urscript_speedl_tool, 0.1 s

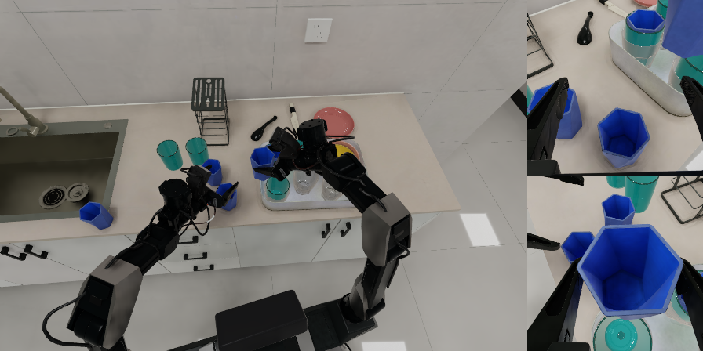R 11 639 443, -82 46 33, 37 -1 93, 67. L -107 684 410, 54 24 81, 83 1 -56, 95. Camera 869, 2 85 52, 100 -2 0

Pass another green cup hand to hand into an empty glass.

speedl(in_tool([-0.008, 0.040, -0.016, -0.35, -0.03, 0.18]), a=5) # right
rq_move(193) # right
speedl(in_tool([-0.041, -0.159, -0.009, 0.36, -0.04, -0.10]), a=5) # left
rq_move(24) # left
